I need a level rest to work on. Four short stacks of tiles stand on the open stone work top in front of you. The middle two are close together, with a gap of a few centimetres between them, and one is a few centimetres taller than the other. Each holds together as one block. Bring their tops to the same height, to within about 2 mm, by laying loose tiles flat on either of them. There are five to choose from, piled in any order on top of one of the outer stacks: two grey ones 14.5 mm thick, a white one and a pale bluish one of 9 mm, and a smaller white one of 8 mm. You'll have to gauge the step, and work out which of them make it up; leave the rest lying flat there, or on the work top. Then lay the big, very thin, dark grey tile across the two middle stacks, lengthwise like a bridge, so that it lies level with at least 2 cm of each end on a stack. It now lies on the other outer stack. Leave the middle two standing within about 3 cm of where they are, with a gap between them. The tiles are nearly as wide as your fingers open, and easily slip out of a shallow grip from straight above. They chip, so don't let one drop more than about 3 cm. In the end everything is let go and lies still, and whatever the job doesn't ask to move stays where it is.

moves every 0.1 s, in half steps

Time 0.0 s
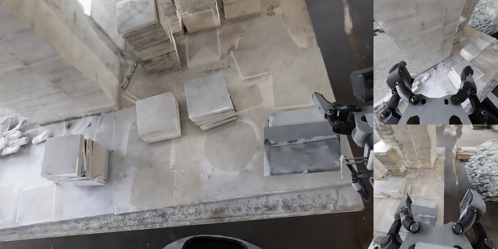C564 R539622315483527595598501517121e521648197 L343616310546528585588499453120e355639203

L506504498496504506500
L512510497493508512500
L522514493489514519500e446466469
L531518492485518523500e428454462
L535528490480522527500
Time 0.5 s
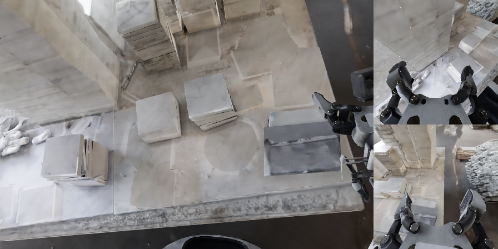C564 R539622315483527595598501517121e521648197 L348619309549541577583506444120e345633199

L535528490482522529500
L535524490482524529500e429440488
L535522490482524527500e421426488
L533528488480522529500
L535528488480522529500
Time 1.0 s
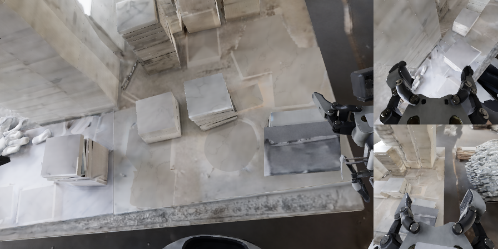C564 R539622315483527595598501517121e521648197 L356625307549564559568515428120e329618199

L535524488482522529500e437422519
L535524490482524529500e435410522
L533528486480524531500
L533526488482522529500
L533524488482522527500
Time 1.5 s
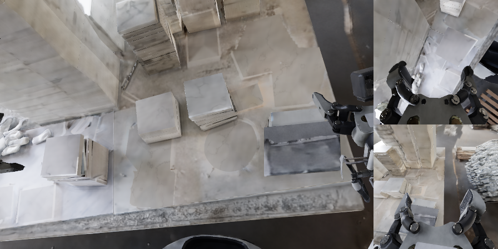C564 R539622315483527595598501517121e521648197 L364631304540583539548517414120e317599208

L533524490482524527500e463396560
L533522490482524529500e468382568
L529528488480522531500
L529526488480522529500
L527524489482522529500
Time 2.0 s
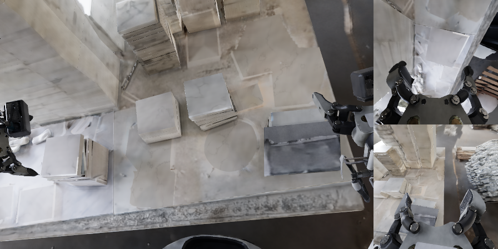C564 R539622315483527595598501517121e521648197 L373636302525595519527512404120e312572225

L523522491484520529500
L519522491485518525500
L514518493487514519500
L512514495491510516500
L510510497493508514500
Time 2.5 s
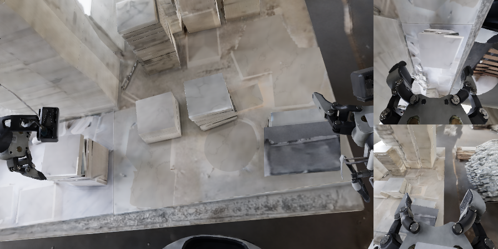C564 R539622315483527595598501517121e521648197 L378641300509599506512505401120e320552242

L510508497493508512500
L510508499493508510500
L506506500496506506500
L506506498496506508500
L508506498495506510500
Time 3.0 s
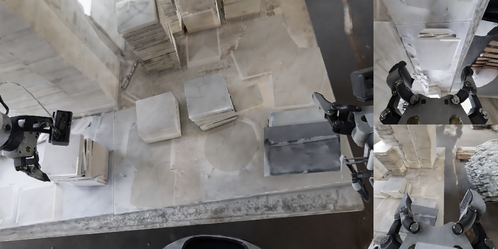C564 R539622315483527595598501517121e521648197 L379642299503600501507501400120e326547249

L506504500496504506500
hold
hold
hold
hold
L500508500500502500500
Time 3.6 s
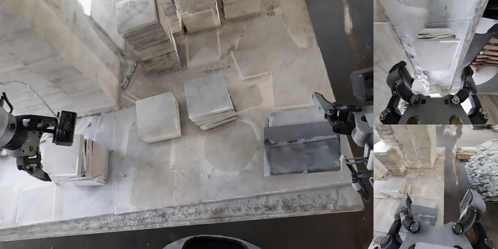C564 R539622315483527595598501517121e521648197 L380643299500600500505500400120e328545251

L500516500
L498520500500502500500
L498520500500502502500
L498518500500502502500
L500518500
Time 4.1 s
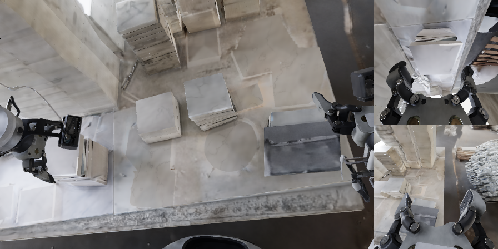C564 R539622315483527595598501517121e521648197 L380647299500600500503500400120e328547253

L500520502
L500516502500502500500
L498516500
L498518500
L498520500
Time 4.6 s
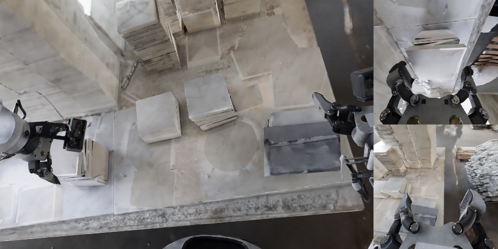C564 R539622315483527595598501517121e521648197 L380651299500600500502500400120e329548255

L500520500
L500520500
L498520500
L498512500500500500460
L500504500500500500460
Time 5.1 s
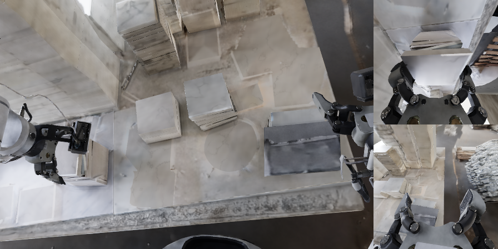C564 R539622315483527595598501517121e521648197 L380655299500600500502500400115e329549256

L500502502500500500466
L500502500500500500465
L498502500500500500465
L498494500
L498484500
L500484500
L502482502
L502480500
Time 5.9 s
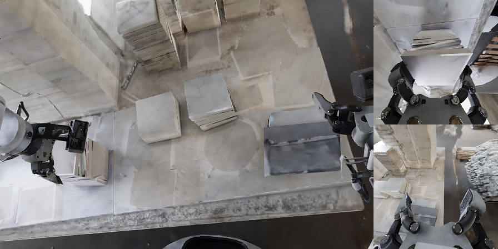C564 R539622315483527595598501517121e521648197 L380653299500600499502499400115e329549255

L502476502
L502482502
L502490502
L502496500
L502496500
L502496502
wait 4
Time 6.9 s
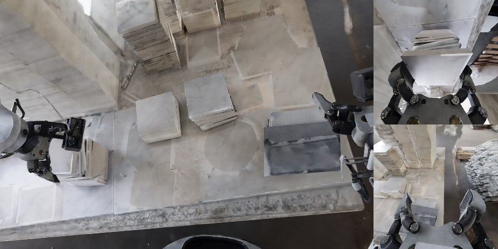C564 R539622315483527595598501517121e521648197 L380650299500600500502500400115e329548255

L518500509
L535500520500498500490
L552500531502496500490
L560500535
L554500531
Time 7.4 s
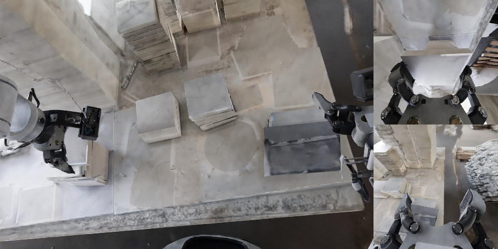C564 R539622315483527595598501517121e521648197 L391650305500600500504500400115e338545263

L554500533500498502490
L560502535
L564500538500496500490
L564500538
L564500540502496500490
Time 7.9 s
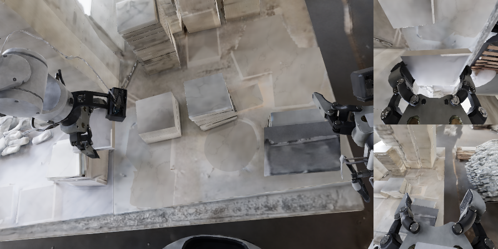C564 R539622315483527595598501517121e521648197 L406649313500600499507499400115e352545273

L564502538
L564502536500496502490
L566502538
L566500540502498500490
L564504538502496500490
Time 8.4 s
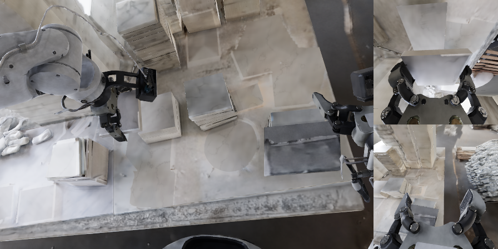C564 R539622315483527595598501517121e521648197 L422649322500600500510500401115e367548280

L564510536
L552510529
L543530524500498500490
L535546522
L521538511
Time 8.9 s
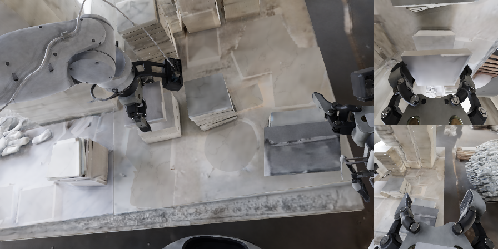C564 R539622315483527595598501517121e521648197 L434655328500600500512500401115e379555284

L508536506
L502538504
L500540500
L500532502
L500526502
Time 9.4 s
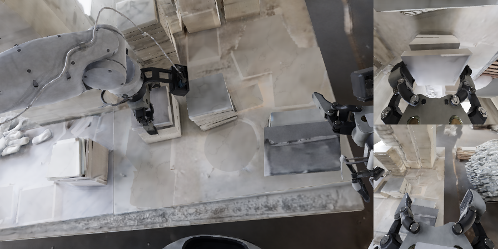C564 R539622315483527595598501517121e521648197 L435663329500600500512500401115e382560285

L500518502
L500514502
L500514502e516496499
L500516500e518496499
L496514504
